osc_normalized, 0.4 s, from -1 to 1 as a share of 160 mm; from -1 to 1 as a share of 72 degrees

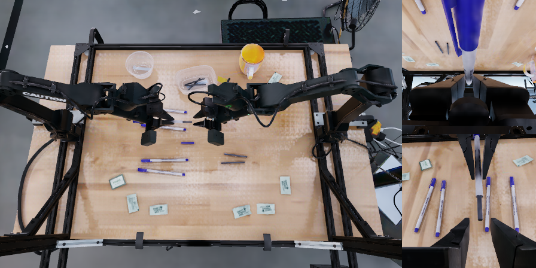R -2 3 163, 0 78 -63, 100 0 -1, 19. L -2 86 153, 0 -76 -65, 100 -1 0, 8. Camera -309 -17 972, 31 1 -95, 1 -100 -1

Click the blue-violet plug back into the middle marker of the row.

[-0.038, 0.059, -0.211, -0.002, 0.000, 0.001, 0.50, 0.000, 0.000, 0.000, 0.000, 0.000, 0.000, 1.00]
